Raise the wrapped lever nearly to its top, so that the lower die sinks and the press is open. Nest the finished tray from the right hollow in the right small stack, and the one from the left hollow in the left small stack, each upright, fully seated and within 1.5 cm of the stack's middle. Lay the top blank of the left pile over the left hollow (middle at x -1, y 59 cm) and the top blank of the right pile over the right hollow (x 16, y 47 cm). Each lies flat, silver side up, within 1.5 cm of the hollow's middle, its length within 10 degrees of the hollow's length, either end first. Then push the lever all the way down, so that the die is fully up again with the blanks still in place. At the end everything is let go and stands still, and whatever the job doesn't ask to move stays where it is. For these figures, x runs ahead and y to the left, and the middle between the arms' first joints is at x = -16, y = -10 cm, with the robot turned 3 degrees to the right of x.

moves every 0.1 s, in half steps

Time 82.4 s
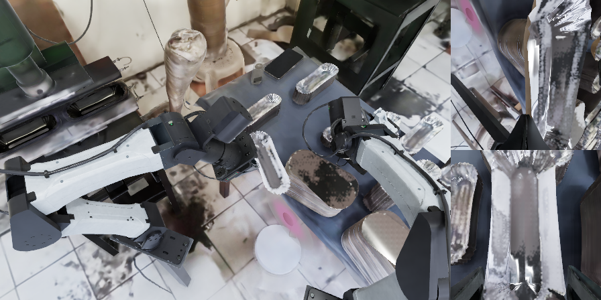C558 R592660351557574536553500415063 L519643332563576517573435520000

R512498498500506494490 L494508496
R511498496500506494490 L494508496
R511498496500504494490 L497508497
R511498496500504494490 L497506497
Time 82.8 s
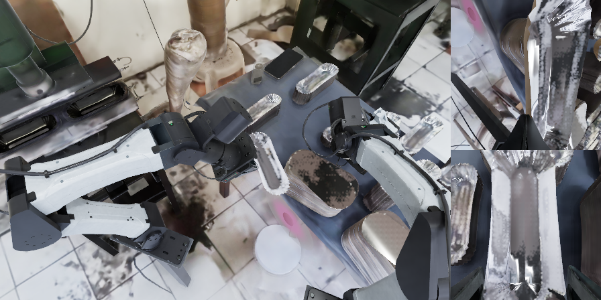C558 R592660351557574536553500415063 L519644331562576517574435520000

R511498496500504494490 L497506499
R511498496500504494490 L497504499
R511498496500504494490 L497504499
R511500496498504494490 L497504499
R509500497 L499504498
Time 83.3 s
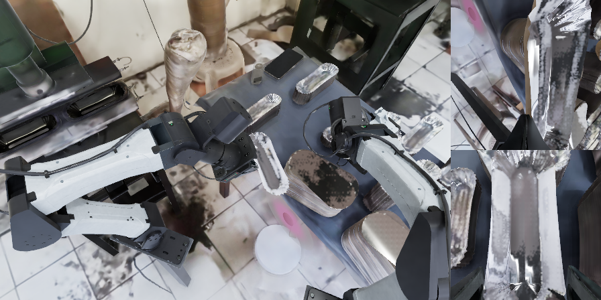C558 R593660351559573536552499415063 L519644331562577517574436520000

R505502496 L499504498
R503504497 L497504499
R501504497 L497504499
R501504497 L497504499
R496514523
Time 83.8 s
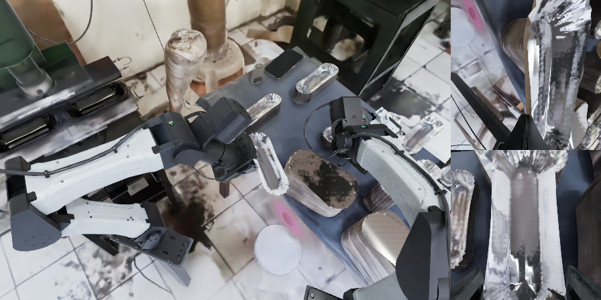C558 R593660351560572535552499415063 L519644331562577517574436520000

R492522548
R486528571
R483522581
R481516582506504500490
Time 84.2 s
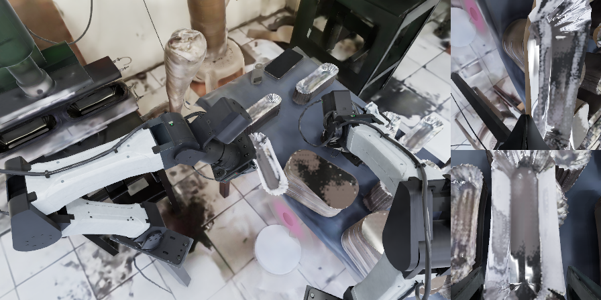C558 R593666360560573532551496414063 L518644332561577517574436521000

R479514582506502500490
R477518581506502500490
R475522577
R478524572
